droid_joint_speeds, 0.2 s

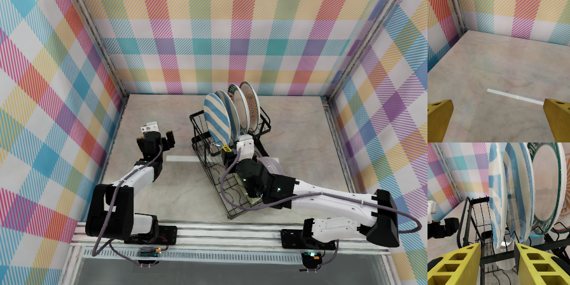R joints 71 73 57 -4 48 22, 241 1 307, 91 34 -24, 33 -94 -11, 35. L joints -5 77 31 19 -17 -10, 386 320 143, 87 21 -44, 25 -97 4, 93. Camera -148 49 962, 53 2 -85, 3 -100 -1

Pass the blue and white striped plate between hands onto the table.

[0.00, -0.01, 0.00, -0.01, -0.03, 0.00, 0.64, 0.00, 0.00, 0.00, 0.00, 0.00, 0.00, 0.00]
